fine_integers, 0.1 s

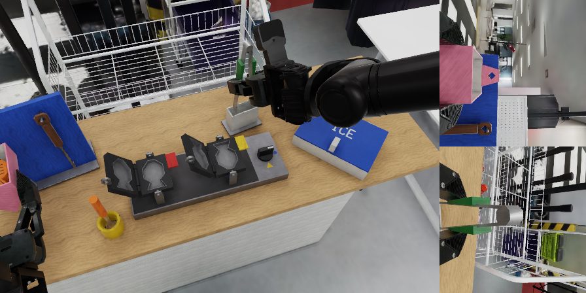R 692 -151 259, 80 6 -59, 9 -100 1, 33. L 556 370 293, 97 15 19, 15 -99 1, 69. Camera 155 77 835, 53 -17 -83, -30 -95 0
69212,-15137,25874,-27729,-1263,-14065,3345,55640,37018,29264,-19223,-1525,-23424,6909

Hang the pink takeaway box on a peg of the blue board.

69194,-15254,24619,-27723,-1224,-13979,3166,57242,37214,28763,-19232,-1519,-23406,2752
